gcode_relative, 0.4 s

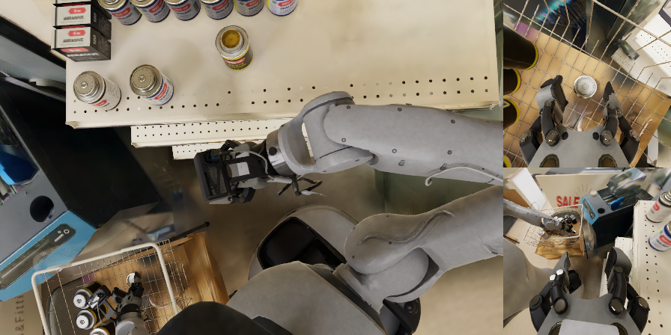R 315 -113 128, 41 81 -42, 87 -48 -8, 67. L 360 398 -362, 65 -5 -76, 1 -100 7, 68. Camera 204 -217 715, 13 5 -99, -70 -70 -13

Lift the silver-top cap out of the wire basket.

T1 G91 G1 X0.0 Y0.0 Z0.0 A0.0 B0.0 C0.0 S68.0
T2 G91 G1 X-0.2 Y-0.8 Z-12.8 A0.0 B0.0 C0.0 S67.7
